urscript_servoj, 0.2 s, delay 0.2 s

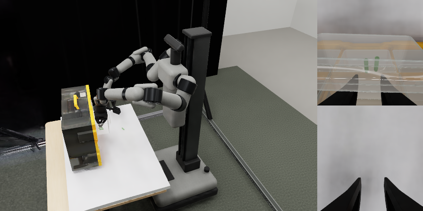R joints 50 97 60 -136 23 13 -74, 373 -245 74, -6 33 -94, 98 18 0, 28. L joints 52 169 87 -97 12 -39 -61, 496 3 160, 15 -2 -99, 12 99 0, 27. Torso joints 430. Base. Camera 665 1278 1137, -32 -76 -56, -92 38 0
servoj([0.8785, 1.6876, 1.0552, -2.3798, 0.4027, 0.2248, -1.2990]) # right
rq_move(177) # right
servoj([0.9122, 2.9512, 1.5219, -1.7005, 0.2035, -0.6784, -1.0592]) # left
rq_move(178) # left
set_torso([0.430])
set_base([0.000, 0.000, 0.0000])

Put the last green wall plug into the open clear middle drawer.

servoj([0.8453, 2.9262, 1.5138, -1.7435, 0.2675, -0.6782, -1.0772]) # left
rq_move(175) # left
set_base([0.000, 0.000, 0.0002])
